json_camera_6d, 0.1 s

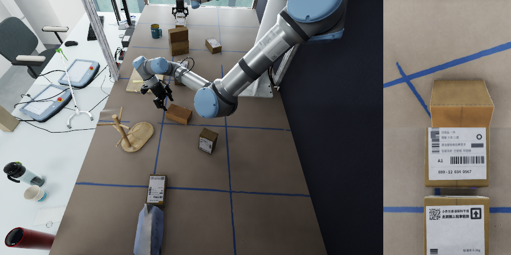R -103 -1012 1826, -2 57 82, 100 4 -1, 88. L -137 -133 1203, 44 67 60, 38 -74 55, 87. Camera 1003, 1 -57 -82
{"right": {"position": [-0.103, -1.012, 1.826], "rotation": [0.041, -0.819, 0.572, 0.999, 0.042, -0.011], "gripper": 0.088}, "left": {"position": [-0.137, -0.133, 1.203], "rotation": [-0.813, 0.016, 0.582, 0.382, -0.740, 0.554], "gripper": 0.087}}

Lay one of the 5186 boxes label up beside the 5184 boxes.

{"right": {"position": [-0.103, -1.012, 1.826], "rotation": [0.042, -0.819, 0.572, 0.999, 0.043, -0.011], "gripper": 0.088}, "left": {"position": [-0.141, -0.143, 1.209], "rotation": [-0.798, -0.003, 0.602, 0.399, -0.751, 0.526], "gripper": 0.088}}
